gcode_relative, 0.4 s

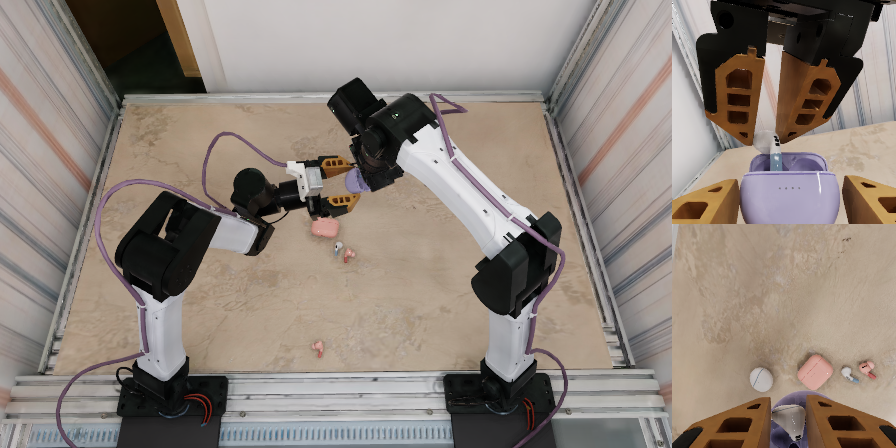R 360 -74 242, 43 -1 -90, -83 -40 -39, 15. L 345 -33 216, 14 -98 16, -95 -18 -25, 49. Camera -167 -7 962, 49 0 -87, -1 -100 -1

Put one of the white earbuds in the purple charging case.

T1 G91 G1 X0.3 Y0.1 Z0.1 A-0.1 B-0.2 C-0.2 S10.7
T2 G91 G1 X0.4 Y0.0 Z-0.9 A0.0 B0.1 C0.3 S5.4
